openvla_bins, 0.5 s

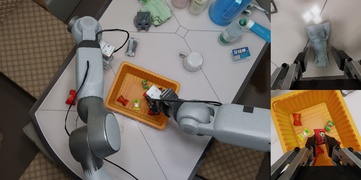R 52 23 1025, -36 -18 91, 67 -73 12, 21. L -160 -137 1117, -4 14 99, -54 83 -14, 49. Camera 1110, 2 -13 -99

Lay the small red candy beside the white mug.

129 127 124 128 128 128 39 129 128 128 128 130 127 126
